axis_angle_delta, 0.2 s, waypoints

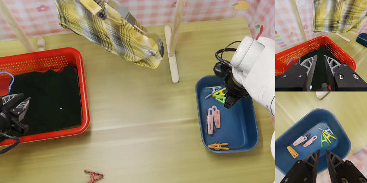R 506 -243 85, -1 0 -100, 94 -35 -1, 17. L 343 324 194, 79 -23 -58, -27 -96 2, 20. Camera 103 -35 1057, 35 7 -93, 20 -98 0

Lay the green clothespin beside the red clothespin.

right position: 0.2 0.0 0.0; rotation: -0.02 -1.00 0.08 0.3; gripper: 1.8
left position: 0.0 0.0 0.0; gripper: 2.0
